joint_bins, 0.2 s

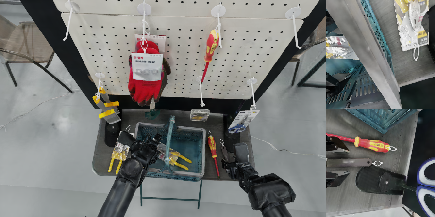R joints -36 -23 47 -53 -44 35 -3, 571 -217 27, 54 17 -82, 29 -96 0, 39. L joints -39 2 -22 -37 100 11 47, 601 120 62, 40 -15 -91, 83 -37 42, 83. Camera 302 54 1060, 44 4 -90, 9 -100 -1

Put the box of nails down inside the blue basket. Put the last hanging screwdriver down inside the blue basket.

136 115 123 98 118 140 116 95 139 133 129 103 129 129 135 200
